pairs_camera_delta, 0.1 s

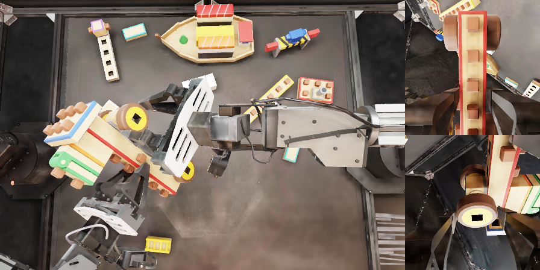R -105 -24 402, -87 -6 49, -34 81 -49, 51. L -117 62 459, 44 -64 63, -76 11 64, 31. Camera 697, 0 -13 -99

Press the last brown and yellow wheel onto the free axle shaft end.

R: position x=-1 y=+1 z=-4 rotation rx=-0.1 ry=-1.1 rz=+0.2 grip=-40 | L: position x=+0 y=+0 z=+0 rotation rx=+0.0 ry=+0.0 rz=+0.0 grip=-31
